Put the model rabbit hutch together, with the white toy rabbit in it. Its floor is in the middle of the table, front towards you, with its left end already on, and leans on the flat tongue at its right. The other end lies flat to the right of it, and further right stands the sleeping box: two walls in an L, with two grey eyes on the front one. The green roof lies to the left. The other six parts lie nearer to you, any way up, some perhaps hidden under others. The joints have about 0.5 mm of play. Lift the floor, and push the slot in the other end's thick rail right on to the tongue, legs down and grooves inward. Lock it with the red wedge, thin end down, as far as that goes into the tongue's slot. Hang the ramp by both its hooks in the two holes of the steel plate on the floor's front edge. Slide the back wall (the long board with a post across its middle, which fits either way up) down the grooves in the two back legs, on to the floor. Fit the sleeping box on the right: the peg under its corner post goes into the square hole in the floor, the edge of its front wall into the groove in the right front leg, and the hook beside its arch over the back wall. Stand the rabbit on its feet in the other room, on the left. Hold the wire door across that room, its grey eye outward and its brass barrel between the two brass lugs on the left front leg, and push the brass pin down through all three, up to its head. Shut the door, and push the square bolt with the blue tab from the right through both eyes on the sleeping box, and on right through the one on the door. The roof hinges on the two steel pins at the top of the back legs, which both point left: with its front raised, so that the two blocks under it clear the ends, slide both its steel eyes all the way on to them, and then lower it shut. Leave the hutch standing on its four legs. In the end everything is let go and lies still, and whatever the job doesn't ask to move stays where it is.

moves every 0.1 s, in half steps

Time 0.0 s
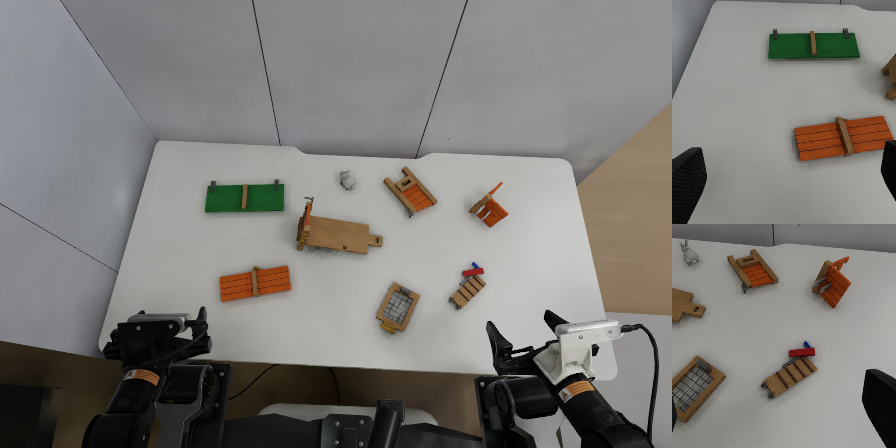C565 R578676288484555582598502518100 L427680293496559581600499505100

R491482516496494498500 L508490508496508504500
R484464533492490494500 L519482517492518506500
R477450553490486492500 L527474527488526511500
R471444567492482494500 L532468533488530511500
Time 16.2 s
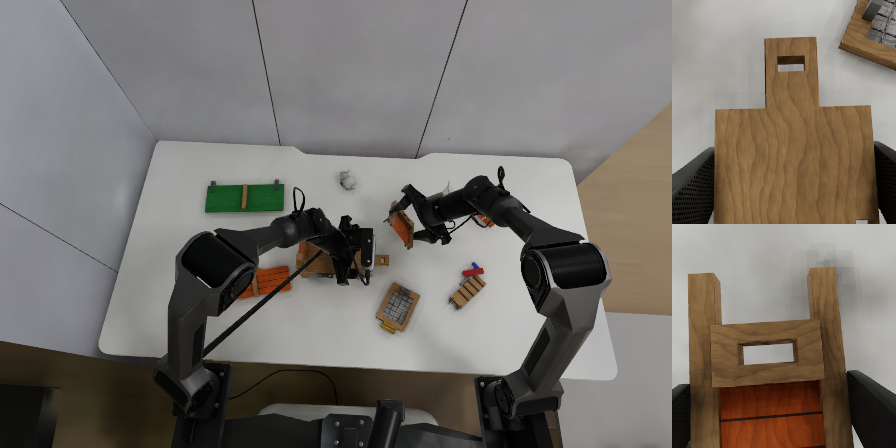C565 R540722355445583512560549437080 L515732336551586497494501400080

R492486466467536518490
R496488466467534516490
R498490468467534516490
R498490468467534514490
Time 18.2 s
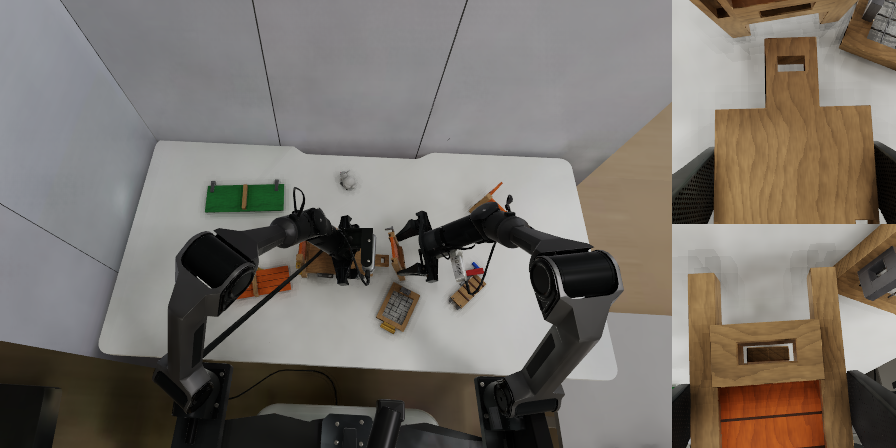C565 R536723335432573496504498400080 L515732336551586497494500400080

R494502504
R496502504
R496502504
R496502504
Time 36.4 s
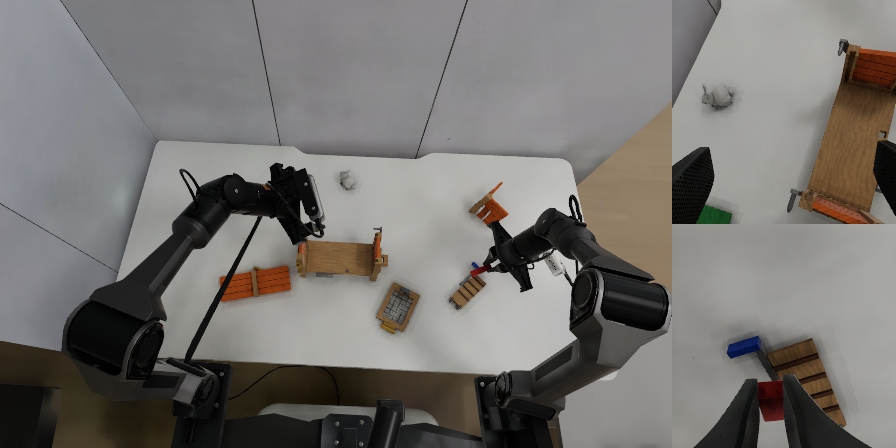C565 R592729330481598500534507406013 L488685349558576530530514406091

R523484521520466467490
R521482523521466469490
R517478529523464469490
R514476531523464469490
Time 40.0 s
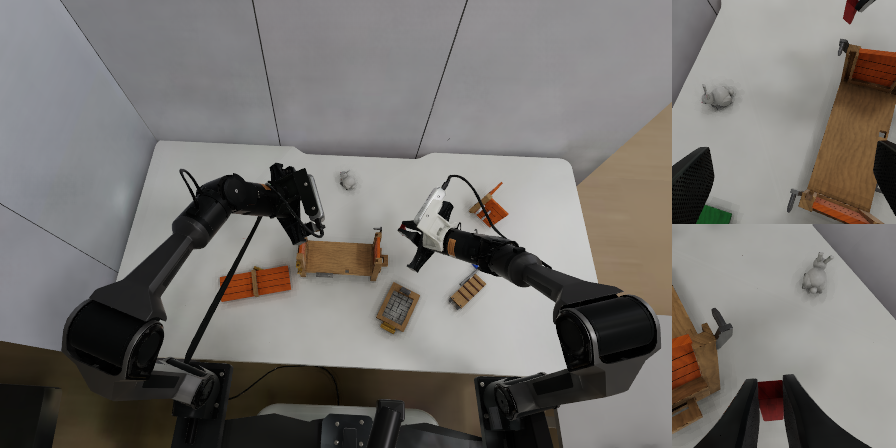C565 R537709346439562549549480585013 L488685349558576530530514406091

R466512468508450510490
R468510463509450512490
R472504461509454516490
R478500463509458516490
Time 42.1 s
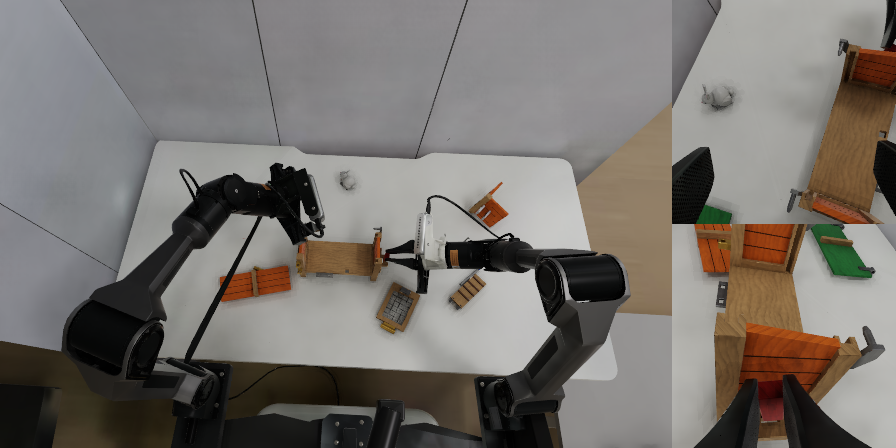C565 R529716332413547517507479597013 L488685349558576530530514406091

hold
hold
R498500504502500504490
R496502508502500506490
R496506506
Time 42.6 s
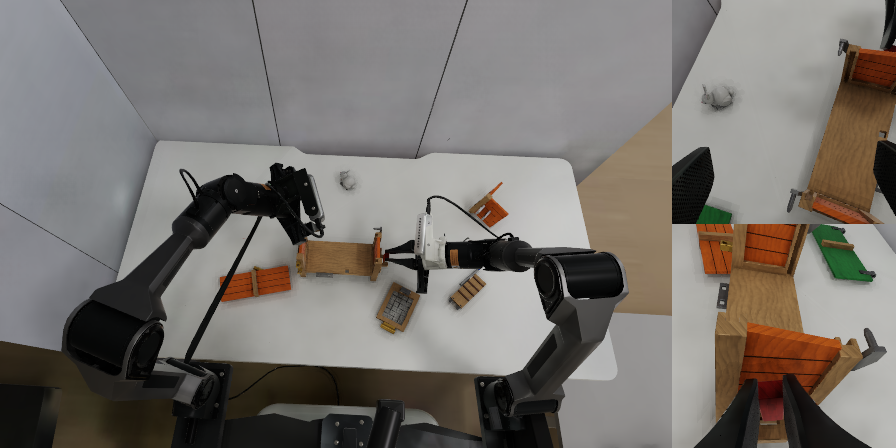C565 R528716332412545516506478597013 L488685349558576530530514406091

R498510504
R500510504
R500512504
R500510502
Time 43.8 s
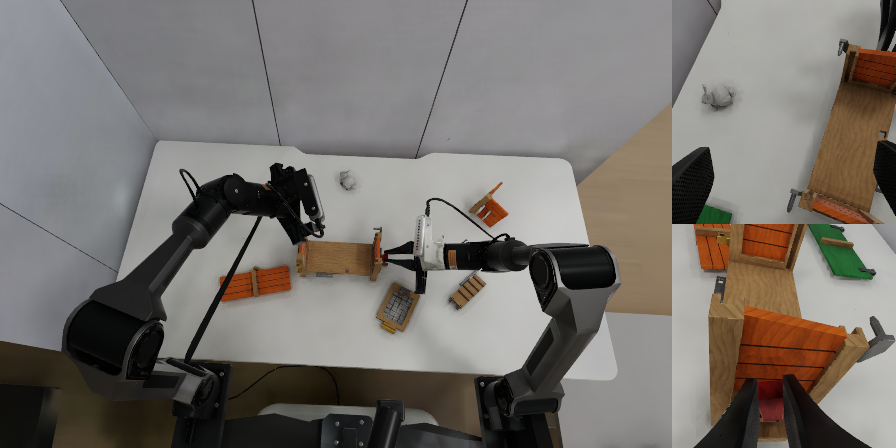C565 R528719333412544517507477597013 L488685349558576530530514406091

R498502492
R498504494
R500508494
R500506494
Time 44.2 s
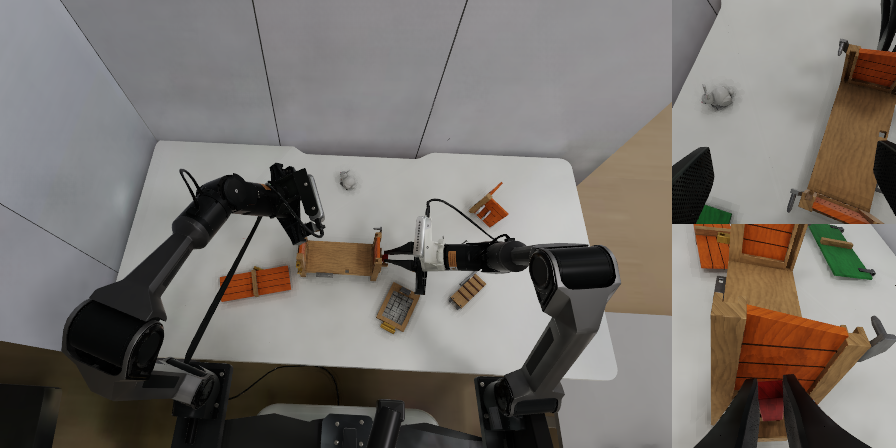C565 R528719333412544517507477597013 L488685349558576530530514406091

R500506494
R500504494
R500504494
R498504494
R498504494
R500504494
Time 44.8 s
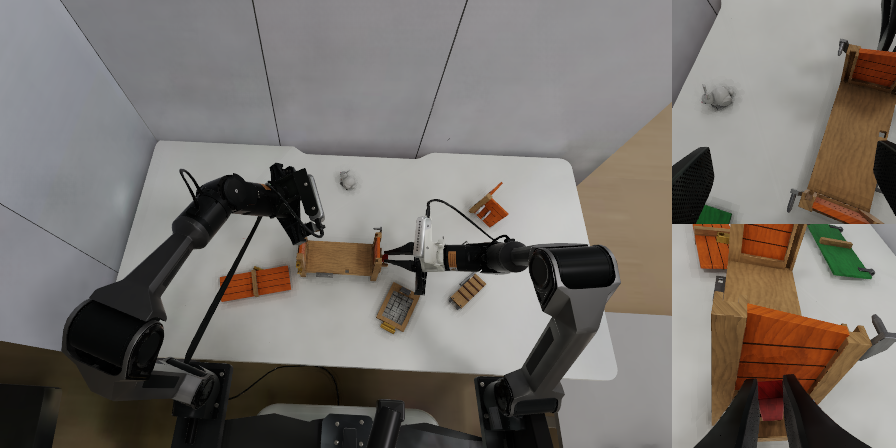C565 R528719332412544517508477597013 L488685349558576530530514406091

R500504496
R500504496
hold
hold
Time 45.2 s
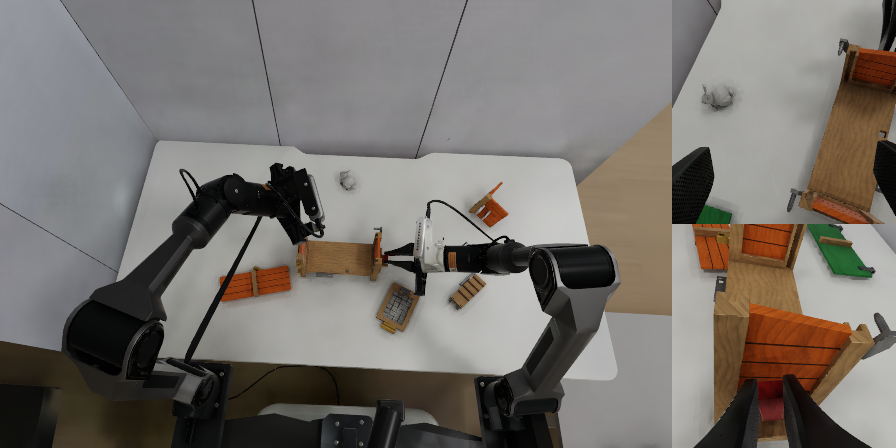C565 R528719332412544518508478597013 L488685349558576530530514406091

R502498504
R504496508500500496490
R502496504
R500498500
R500498498504498498490
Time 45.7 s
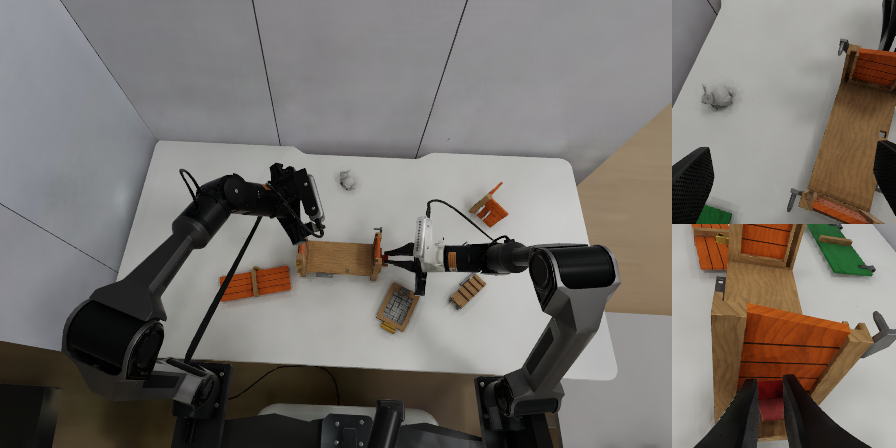C565 R528719332412544517509479597013 L488685349558576530530514406091

R500498496
R500502496
R502504496
R502502498
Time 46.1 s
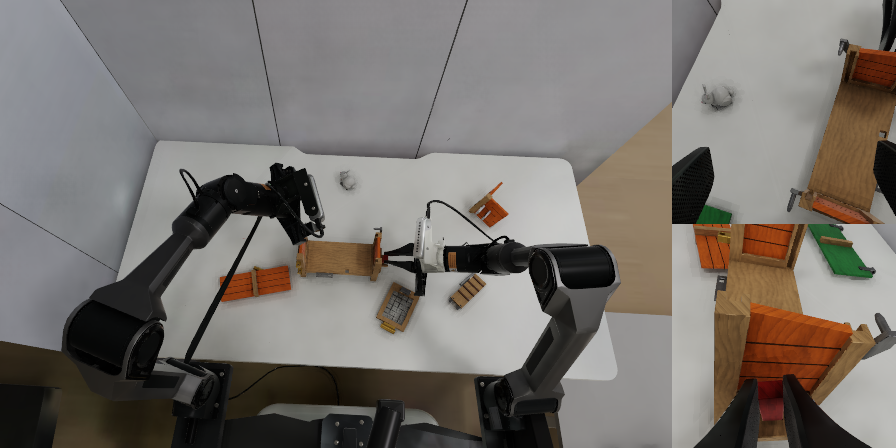C565 R528719332412544518508477597013 L488685349558576530530514406091

hold
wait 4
R502498502
R504496508500500496490
R502496506
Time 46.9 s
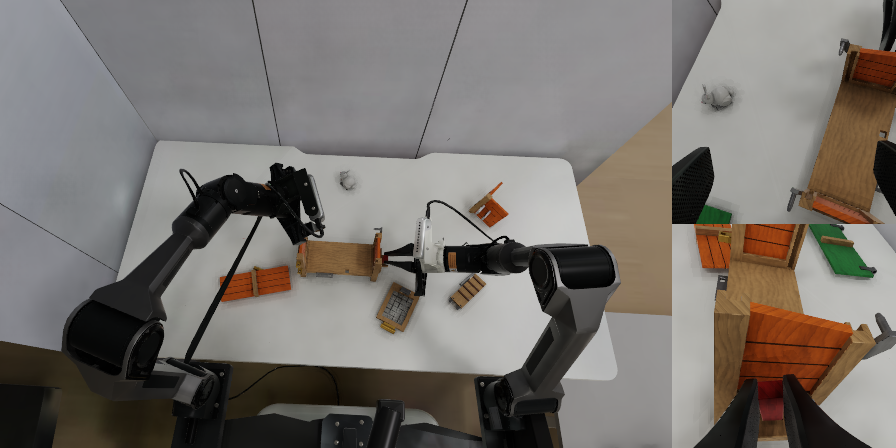C565 R528719332412544517508478597013 L488685349558576530530514406091

R502498502
R500498502
R500496500
R500496498
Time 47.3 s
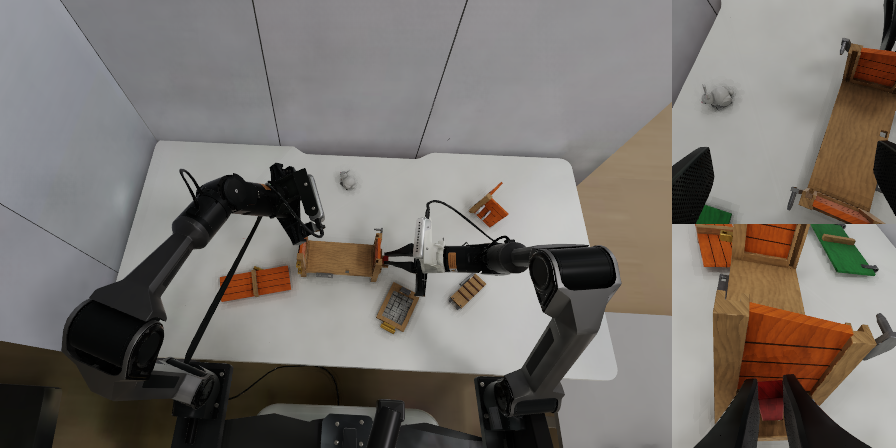C565 R528719332412545517508478597013 L488685349558576530530514406091

hold
R500500500
R500502502500500500490
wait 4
R502500504494500500490
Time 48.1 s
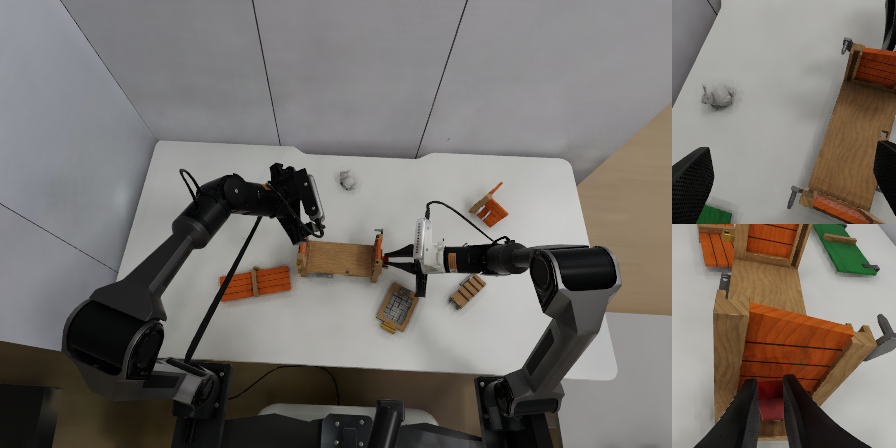C565 R528719331412545517507478597013 L488685349558576530530514406091

R502500506488502503490
R504500510482502503490
R504500510480502505490
R502498510480502505490
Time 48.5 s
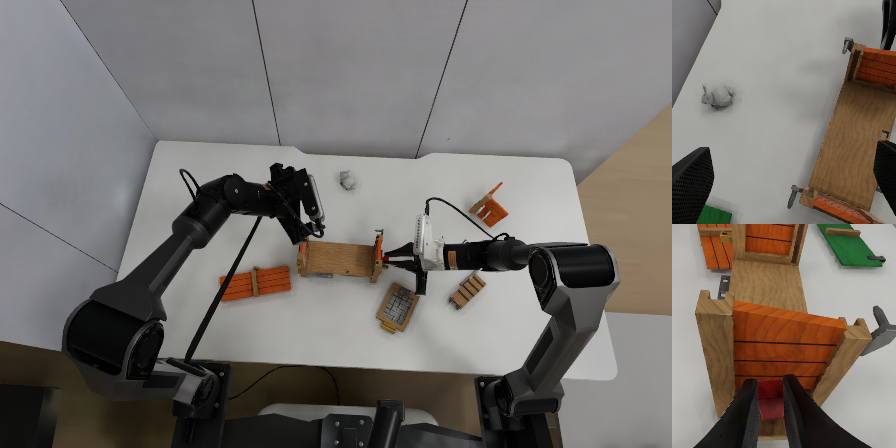C565 R528720332412546514508487599013 L488685349558576530530514406091

R502500510480502505490
R503500512480500503490
R503500512480500503490
R502500510486500503490
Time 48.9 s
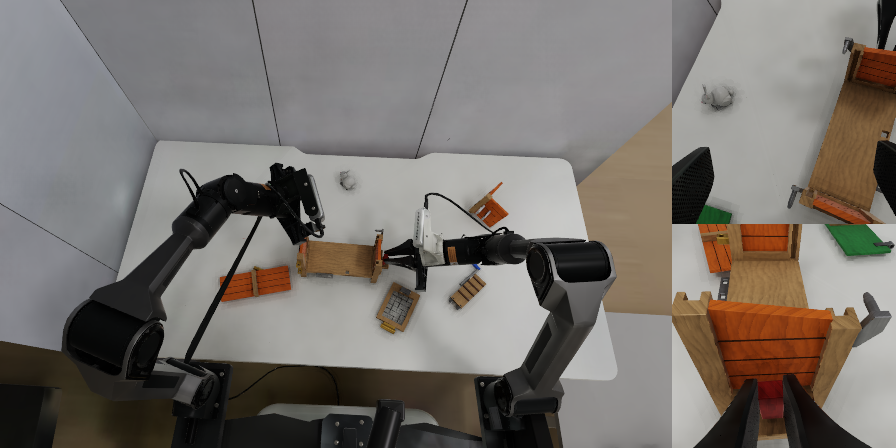C565 R529721333412546509509498600013 L488685349558576530530514406091

R502498506492500502490
R502498504
R502496504
R502496504
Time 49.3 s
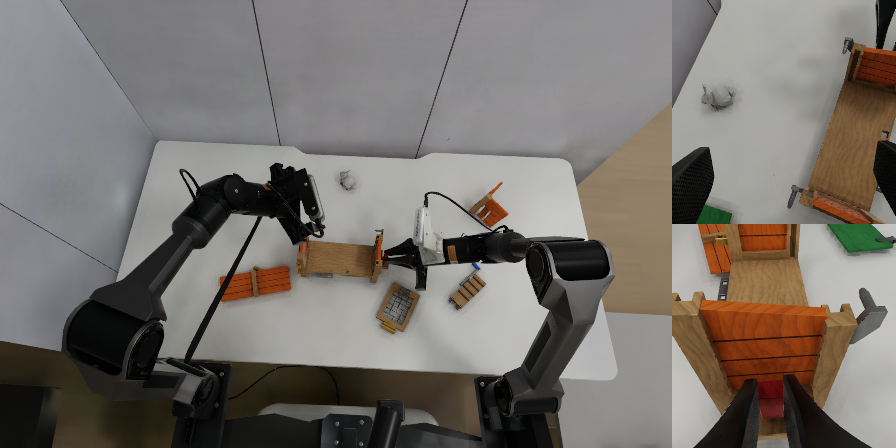C565 R529721333411546508509500600013 L488685349558576530530514406091

R502496504
R502496504
R502496504
R500498504
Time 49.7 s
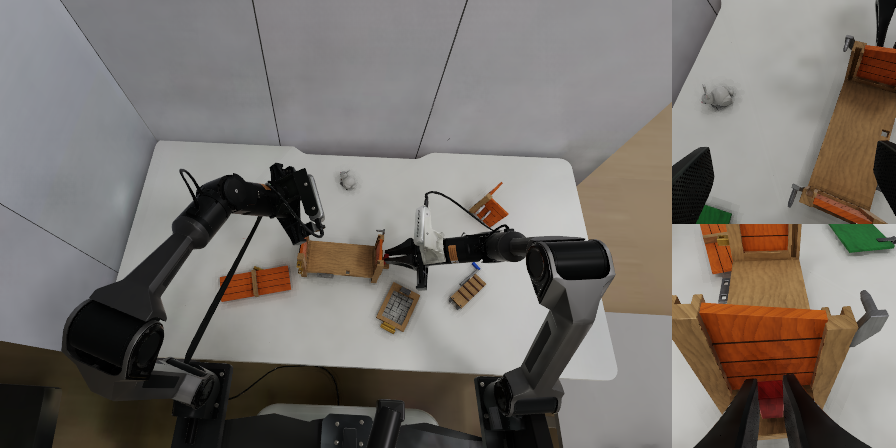C565 R529721333411546507508501600013 L488685349558576530530514406091

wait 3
R500492500502500502490
R502488496504498502490
R500490494510498502490
R498490494516498499490
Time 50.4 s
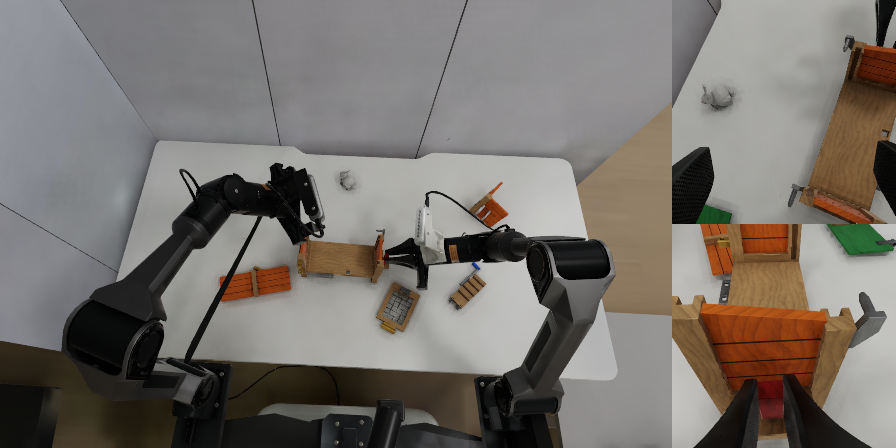C565 R529720333411545507508499600013 L488685349558576530530514406091

R498492492520500499490
R498492494522500499490
R498494494524502497490
R500496496524502495490
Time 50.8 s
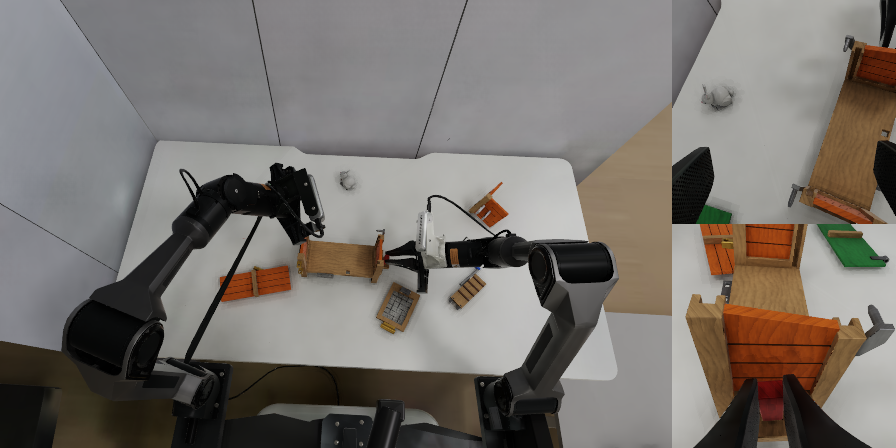C565 R529720332411544512508489599013 L488685349558576530530514406091

R500496498524502495490
R500496498524502495490
R500496500516502497490
R500496500510502498490
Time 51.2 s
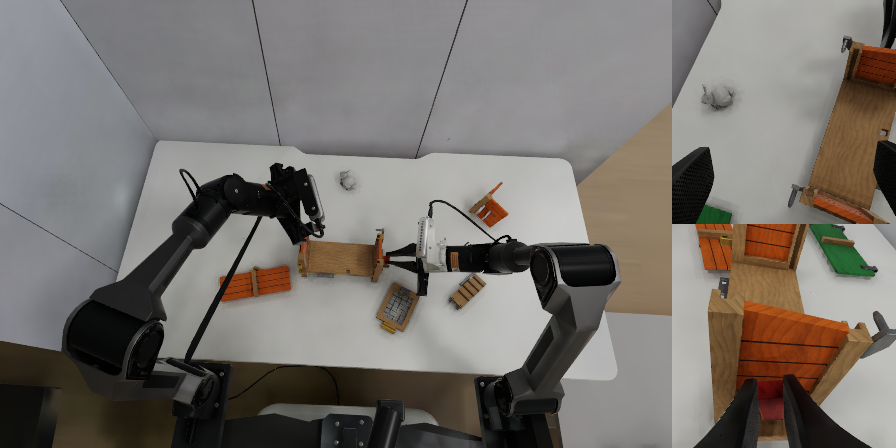C565 R529719332411543516508480598013 L488685349558576530530514406091

R500496500506502498490
hold
hold
hold
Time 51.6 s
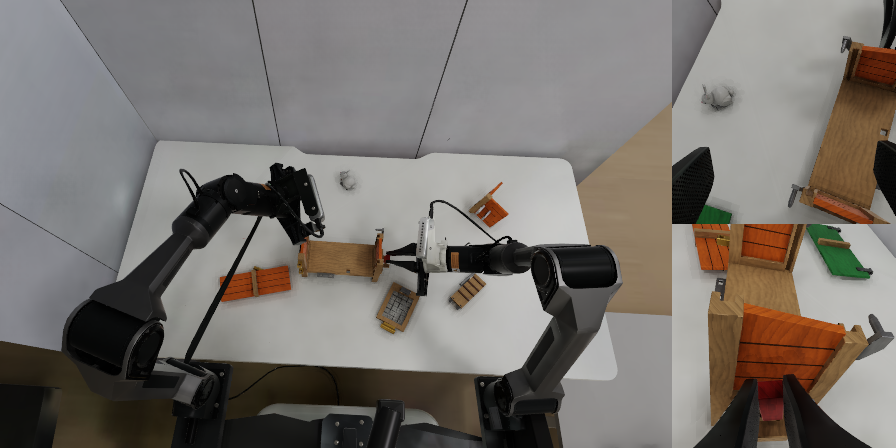C565 R529719332412543518509477597013 L488685349558576530530514406091

hold
hold
hold
hold
R498502502500496496490
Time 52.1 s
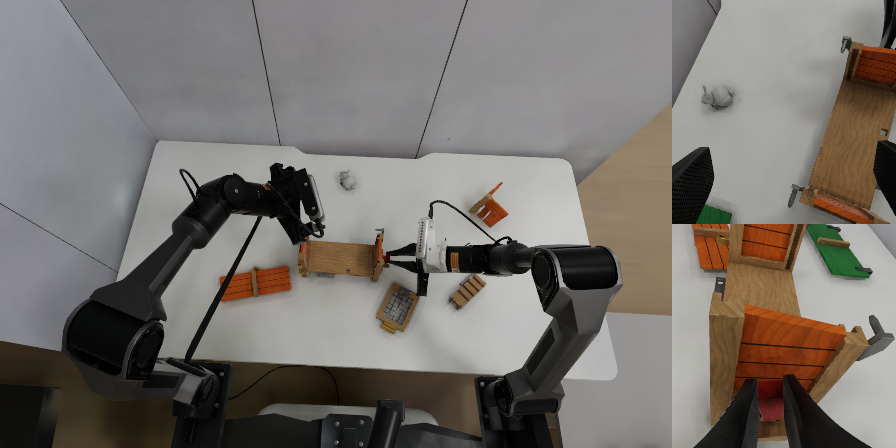C565 R529719332412544518509477597013 L488685349558576530530514406091

R496502504500494494490
R496504504500494494490
R498504504
R498506502
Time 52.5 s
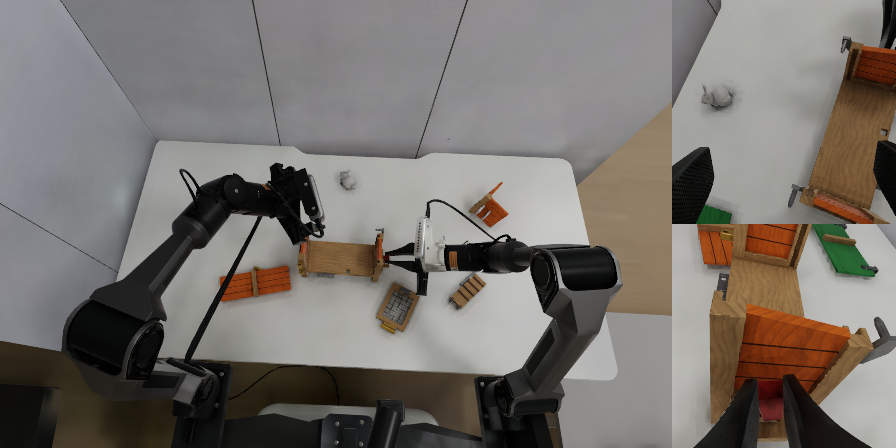C565 R529719332412545516506477597013 L488685349558576530530514406091

R500508502
R500508502
R500510502
R500510500
R498508498
R498508498
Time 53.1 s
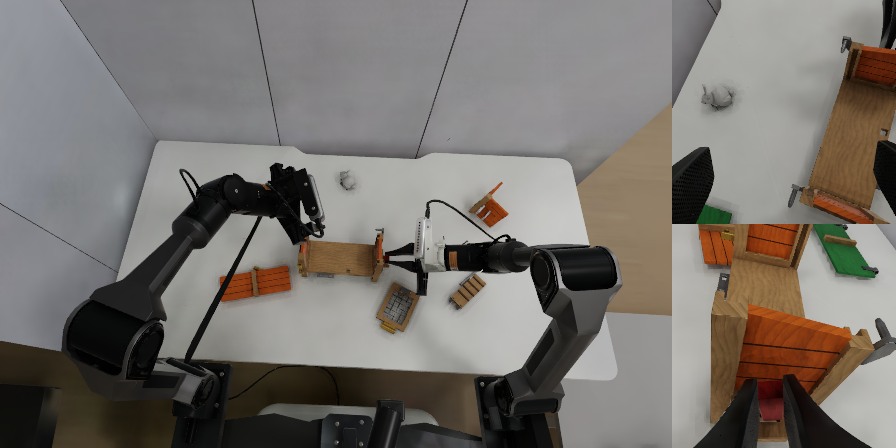C565 R529719332412546516506476597013 L488685349558576530530514406091

R500508496
R500508496
R500510494
R500512496
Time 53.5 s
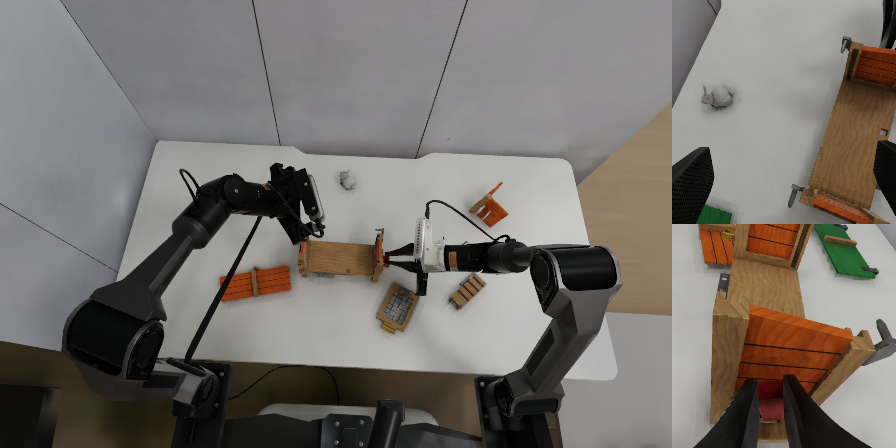C565 R529719332412545517505475597013 L488685349558576530530514406091

R500514496
R500514496
R500514496
R500514496
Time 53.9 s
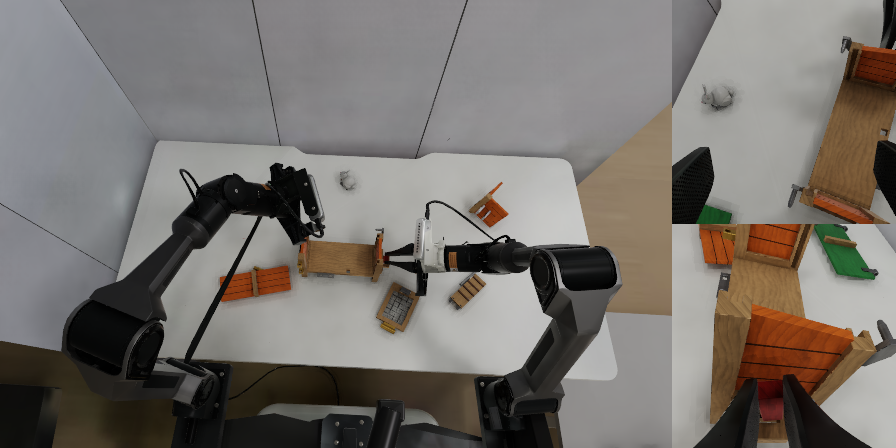C565 R529719332412545517505475597013 L488685349558576530530514406091

R500514496
R500514496
R500514496494500500490
R500512496
R502512496
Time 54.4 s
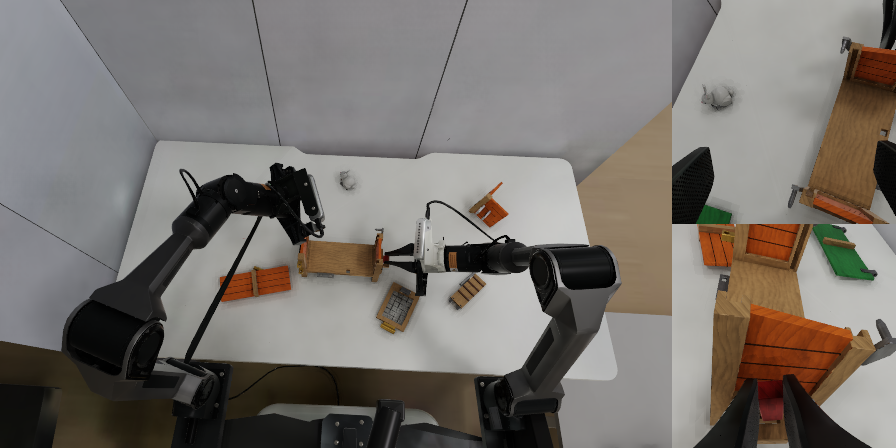C565 R529719332412545517506475597013 L488685349558576530530514406091

R502512496
R502512496
R502510498
R502510496
R502510496
R502510498
R502510498
R502510498
R502510498
R502510498
R500502502
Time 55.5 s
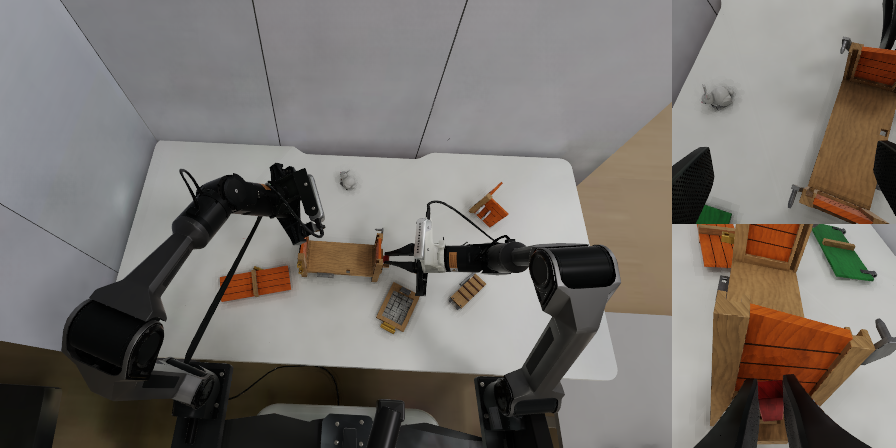C565 R529719332412544517506475597013 L488685349558576530530514406091

R500492506
R502492506
R502490506500500494490
R502492504
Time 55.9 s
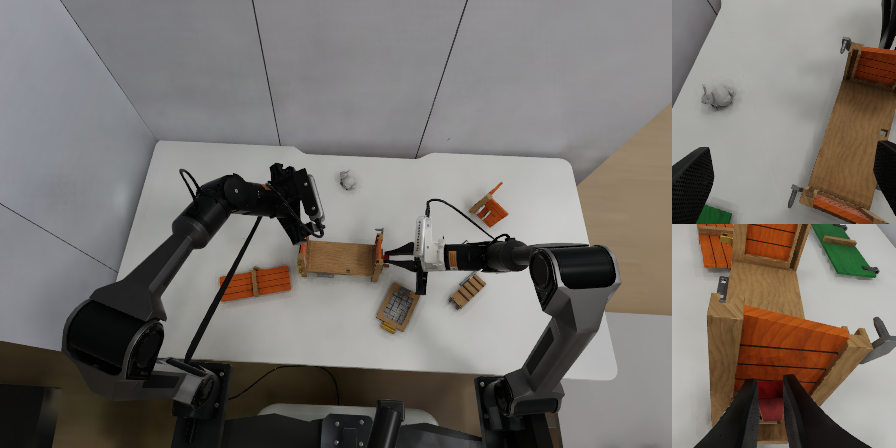C565 R529719332412545516506478597013 L488685349558576530530514406091

R502494504502500496490
R502494504
R502494504
R502494504
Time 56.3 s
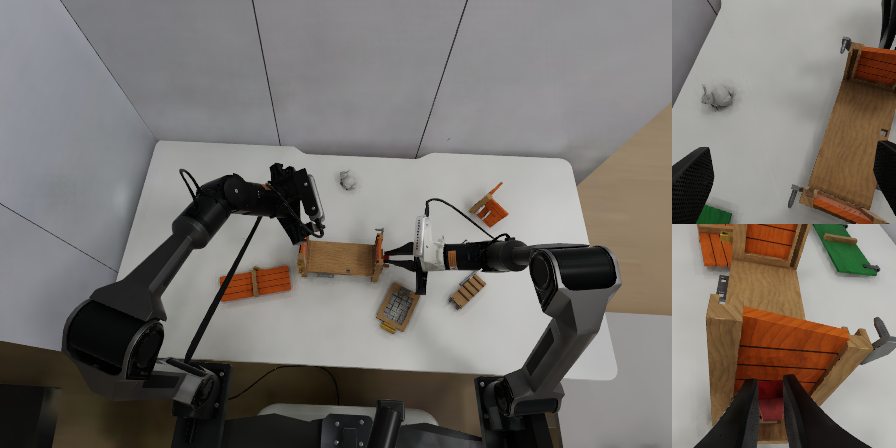C565 R528719332412546516506478597013 L488685349558576530530514406091

R502494504
R502494504
R502494504
R500496504
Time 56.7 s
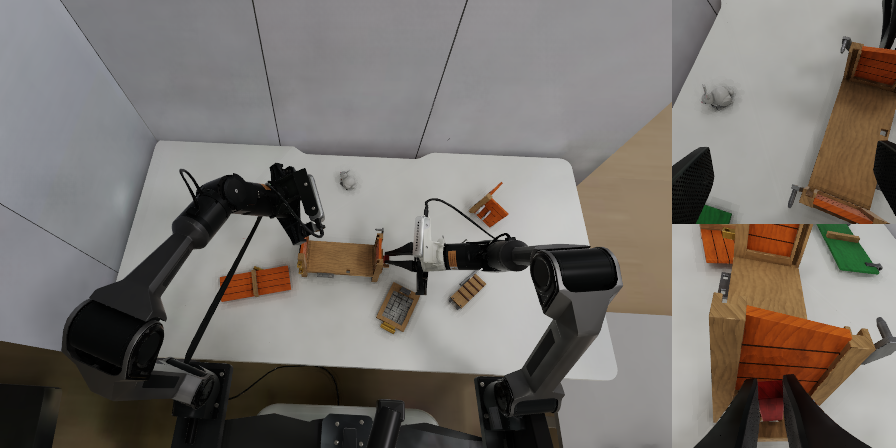C565 R529719332413547515505478597013 L488685349558576530530514406091

R500496504
R500496504
R500496502
R498496502
R498496502
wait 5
R500498502
R502498502502498502490
hold
R500502500
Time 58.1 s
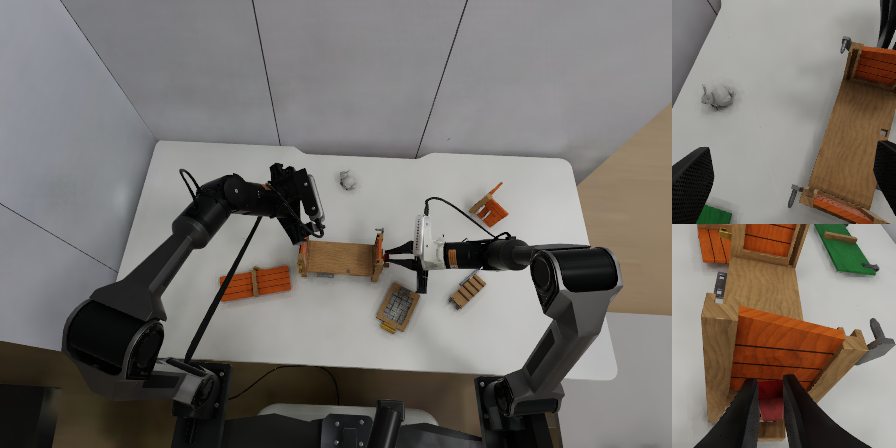C565 R529719333413547516505477597013 L488685349558576530530514406091

R500504498
R500506496
R500508496
R500510494
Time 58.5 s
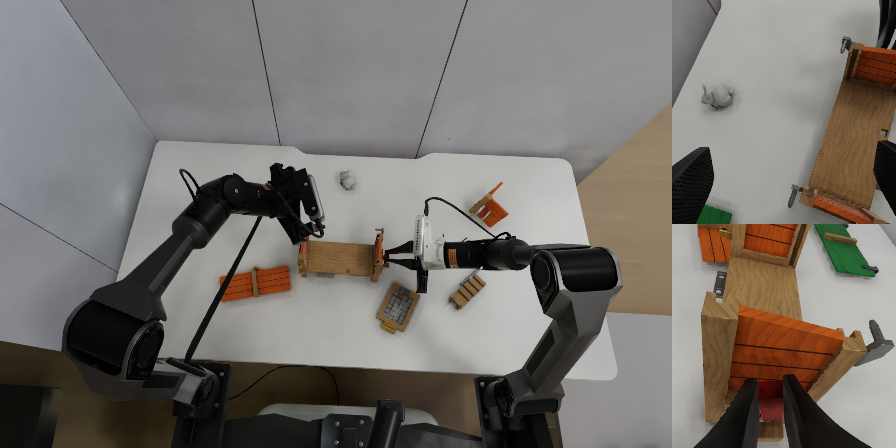C565 R529719333413547516504476597013 L488685349558576530530514406091

R498508492
R498506492
R498506490
R495506488
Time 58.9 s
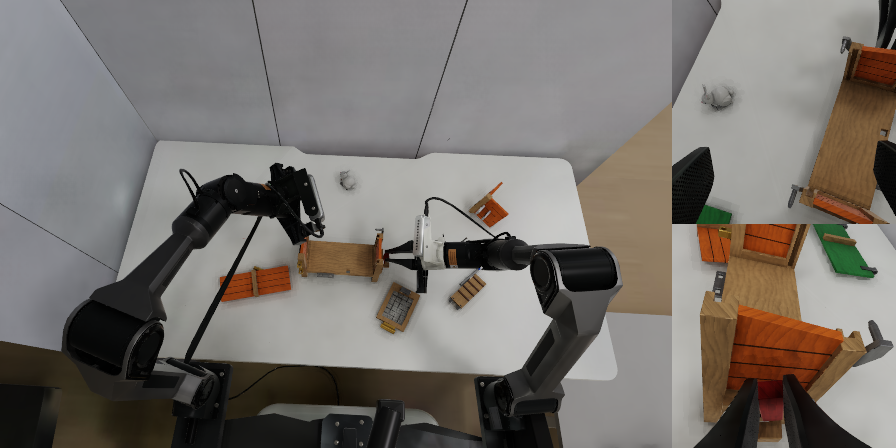C565 R529719333413547516505475597013 L488685349558576530530514406091

R495508486
R497508486
R499510486
R499514486
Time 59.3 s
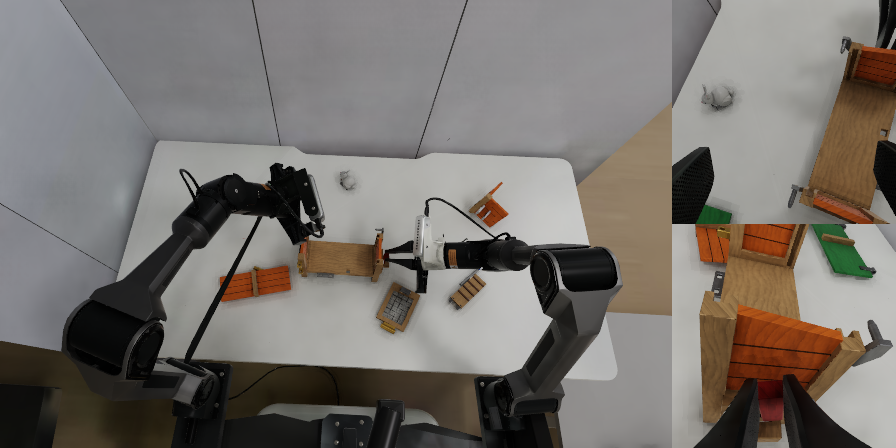C565 R529719333413546517505474597013 L488685349558576530530514406091

R499514486
R499512486494500502490
R499512486492500502490
R497512486492500502490
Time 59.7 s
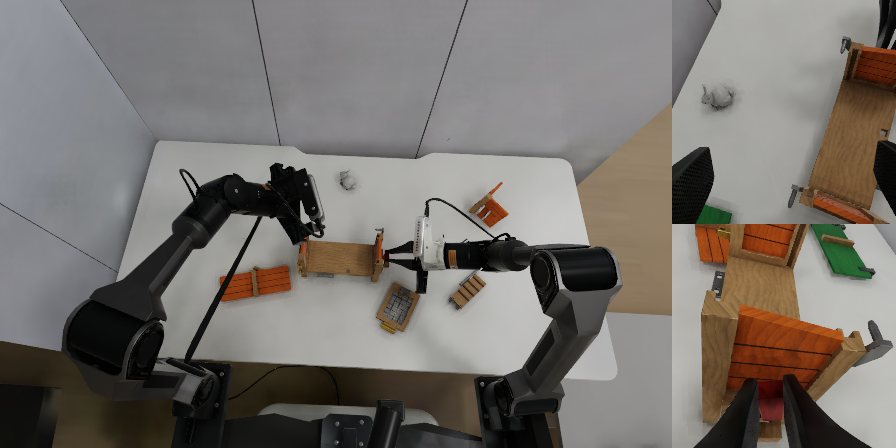C565 R529719333413546517505474596013 L488685349558576530530514406091

R497512486492498500490
R497512486494498500490
R499512488
R502512490
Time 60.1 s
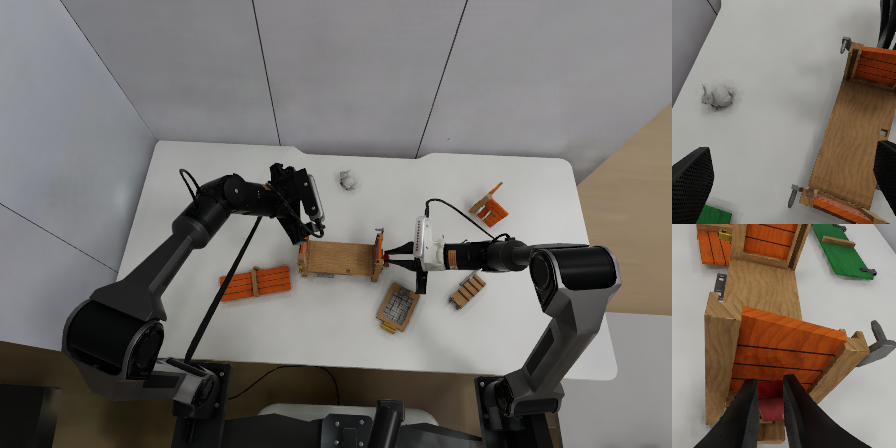C565 R529719333412545517505475597013 L488685349558576530530514406091

R502510492
R502510492
R502508494
R500508496
R500506498
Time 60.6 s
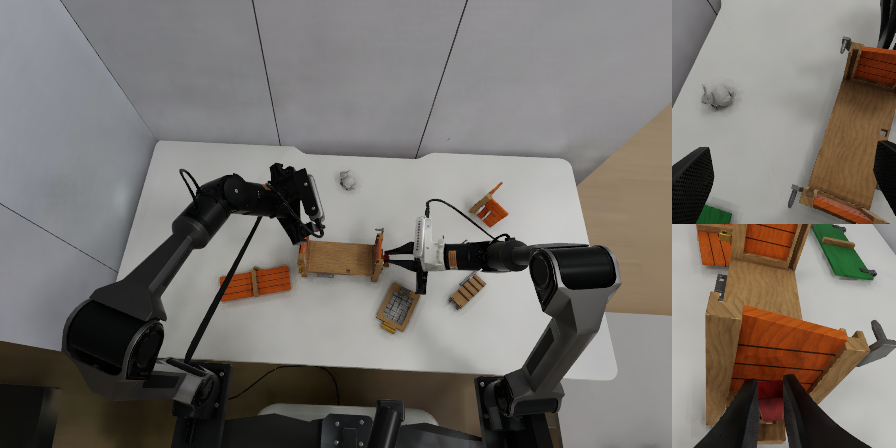C565 R529719333412545517505475597013 L488685349558576530530514406091

R500506498
R500506498
R500506498
R500506498
R500504498
R500504498
R500504498
R500504498
hold
R500496502
R502492504
R502490506
R502490506498498500490
R504488508
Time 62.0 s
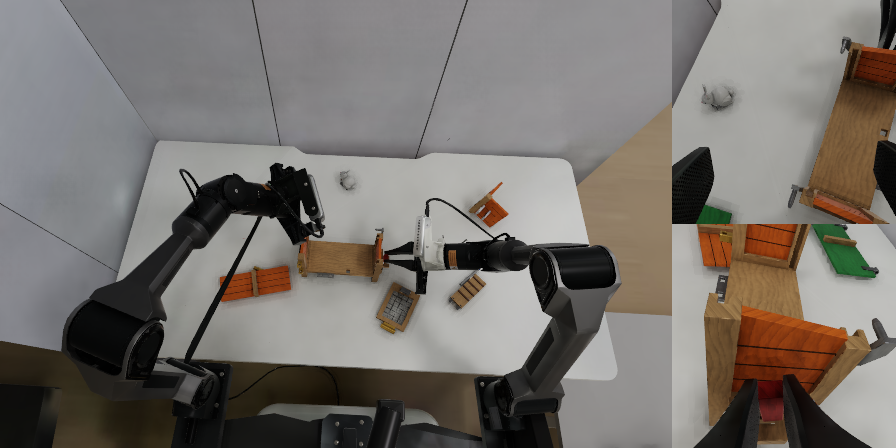C565 R528719332412545516506477597013 L488685349558576530530514406091

R504486510
R504490508
R502490506
R502492504
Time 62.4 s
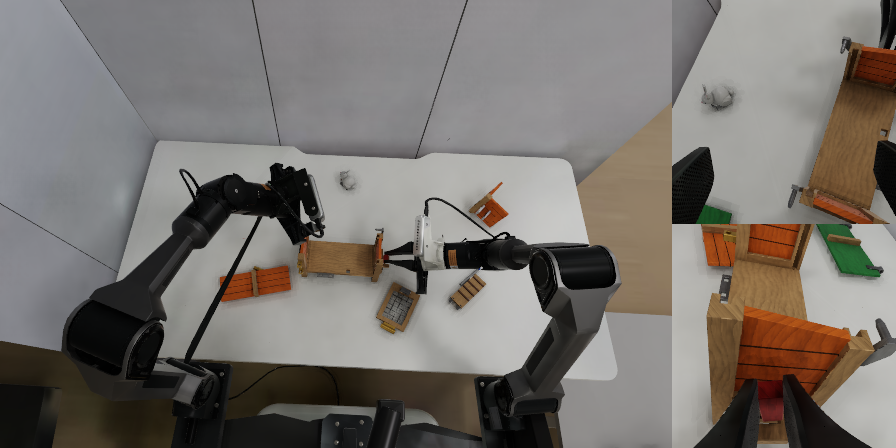C565 R528719332412546514504479598013 L488685349558576530530514406091

R502492502
R502492502
R502492502
R502494502
R502494500
